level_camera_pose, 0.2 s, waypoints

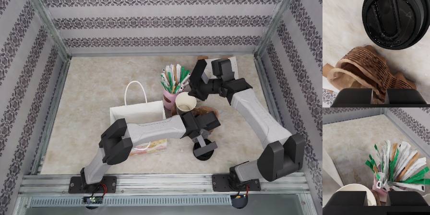R 116 748 493, -72 58 38, 43 -6 90, 4. L 137 844 423, 25 86 43, -88 39 -27, 0. Camera 955, -1 87 50, 100 1 0
R529687373428558538543494590004 L534711356525586543412539473000

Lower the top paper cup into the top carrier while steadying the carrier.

R529690374428558538543495590000 L534713355525588541411537473000
